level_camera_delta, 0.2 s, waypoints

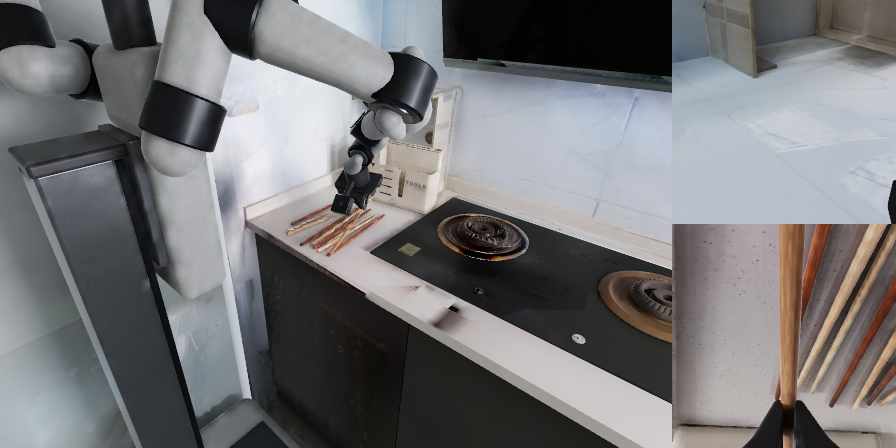R 67 465 914, 18 93 32, -88 0 48, 4. L -114 55 1042, 54 61 58, -43 79 -43, 89. Camera 557, 0 49 87, 100 1 0

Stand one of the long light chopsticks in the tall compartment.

R548390535539505474496
